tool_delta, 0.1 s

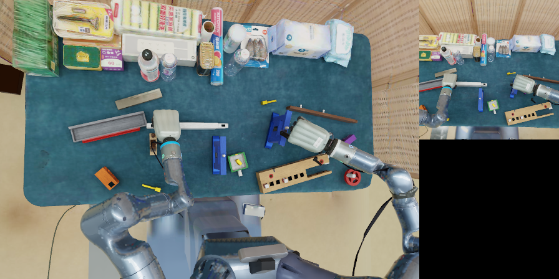R 447 780 57, 2 100 1, -96 1 26, 36, tips -19 95 119, -36 123 141, -40 78 98, -55 78 85, -68 79 71. L 32 878 82, 10 99 -1, -2 1 100, 20, tips -7 99 113, 12 116 145, 17 79 86, 33 80 75, 51 81 70. Camera 948, 20 98 4, 98 -20 0

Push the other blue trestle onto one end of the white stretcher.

R502502517499502499507t500500500i500500500 L500500500500500500480t500500500i500500500
